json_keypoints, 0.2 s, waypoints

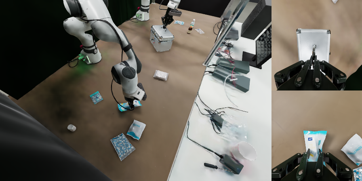R 598 -784 21, -1 0 -100, 74 -67 0, 35. L 471 50 203, -15 -16 -98, -66 -72 22, 12. Camera 823 -1099 768, -28 49 -82, 86 52 1
{"right": {"points": [598.6, -783.5, 141.0, 577.3, -765.4, 21.1, 618.0, -802.6, 20.9]}, "left": {"points": [489.2, 69.3, 320.5, 460.9, 38.1, 207.0, 482.0, 61.2, 200.0]}}

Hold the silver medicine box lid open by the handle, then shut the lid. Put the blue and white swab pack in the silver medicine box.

{"right": {"points": [591.4, -765.9, 206.0, 583.6, -759.3, 86.0, 598.6, -773.0, 86.0]}, "left": {"points": [495.4, 75.5, 328.4, 468.2, 45.6, 214.9, 481.3, 60.3, 209.8]}}
